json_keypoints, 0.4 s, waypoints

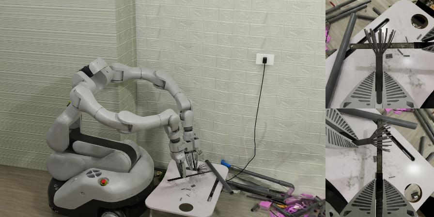R 564 -30 109, 17 10 -98, 72 -69 5, 16. L 591 114 81, 21 -21 -96, -69 -72 0, 16. Camera 1166 -2169 1462, -30 87 -38, 95 32 0
{"right": {"points": [544.0, -41.8, 226.9, 551.3, -17.2, 108.3, 577.4, -42.1, 110.2]}, "left": {"points": [565.7, 138.7, 196.0, 578.7, 100.9, 81.4, 603.6, 126.9, 81.3]}}

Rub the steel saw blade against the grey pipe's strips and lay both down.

{"right": {"points": [543.9, -41.9, 226.9, 553.3, -19.2, 108.5, 575.4, -40.2, 110.1]}, "left": {"points": [580.3, 152.9, 190.4, 599.0, 120.4, 76.0, 612.8, 134.9, 75.9]}}
